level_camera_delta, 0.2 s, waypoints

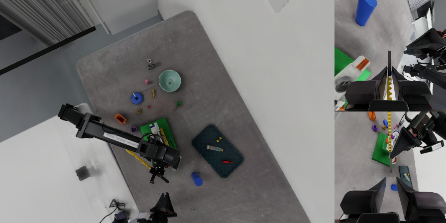R -9 777 -292, 17 60 78, 66 -65 36, 25. L -34 792 -203, 5 69 -72, -30 -68 -67, 10. Camera 936, 0 99 11, 100 0 0

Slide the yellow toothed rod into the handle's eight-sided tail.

R499504508502495500499 L500497498498501500490
